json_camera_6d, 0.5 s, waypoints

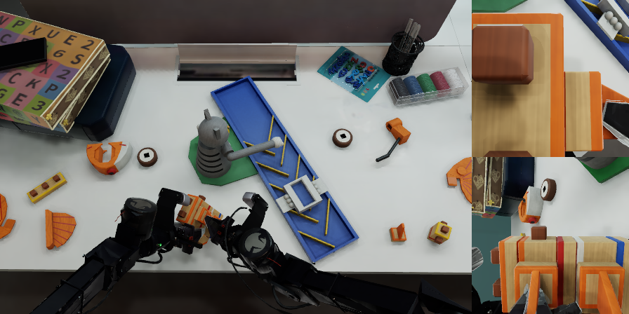R -54 138 848, -66 -38 65, 46 48 75, 5. L -92 162 886, 61 -5 79, 79 14 -60, 31. Camera 938, -2 -47 -88
{"right": {"position": [-0.054, 0.138, 0.848], "rotation": [0.596, -0.790, 0.142, 0.457, 0.479, 0.749], "gripper": 0.005}, "left": {"position": [-0.092, 0.162, 0.886], "rotation": [0.087, -0.989, -0.124, 0.787, 0.144, -0.600], "gripper": 0.031}}

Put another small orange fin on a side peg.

{"right": {"position": [-0.047, 0.143, 0.837], "rotation": [0.608, -0.788, 0.092, 0.514, 0.479, 0.712], "gripper": 0.000}, "left": {"position": [-0.077, 0.162, 0.872], "rotation": [0.111, -0.982, -0.149, 0.721, 0.183, -0.668], "gripper": 0.000}}
